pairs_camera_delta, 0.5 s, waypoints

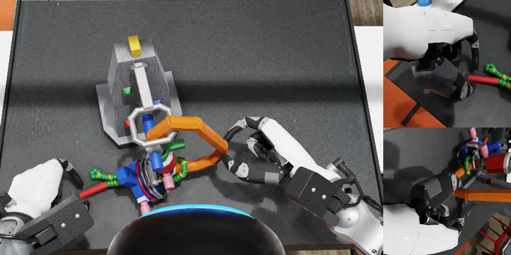R 48 33 810, -94 3 33, 10 -92 37, 17, tips 5 86 180, -5 120 178, -14 82 116, -32 84 115, -51 89 116. L -173 104 862, 52 16 84, 35 85 -39, 27, tips -3 -76 183, -12 -121 179, -21 -81 116, -38 -83 114, -56 -87 113. Camera 861, 3 -42 -91

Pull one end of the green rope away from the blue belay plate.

R: position x=+0 y=+0 z=+0 grip=-17 thumb thumb_x=+0 thumb_y=+0 thumb_z=+0 index index_x=+0 index_y=+0 index_z=+0 middle middle_x=+0 middle_y=+0 middle_z=+0 | L: position x=+8 y=+3 z=+22 rotation rx=+1.6 ry=+0.8 rz=+0.5 grip=-3 thumb thumb_x=+0 thumb_y=+0 thumb_z=+0
